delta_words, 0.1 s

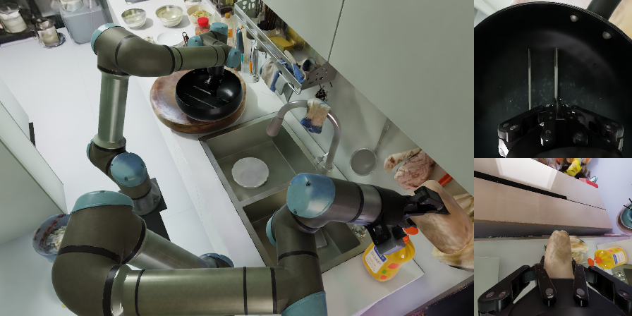R 393 596 318, 91 41 8, -41 91 -4, 54. L -112 1032 1206, -12 98 -18, 54 21 81, 5. Camera 1334, 0 79 62, 100 0 0

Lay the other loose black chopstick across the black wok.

R right 0 tipaway 0 close 34 L down 3 tipaway 0 close 5
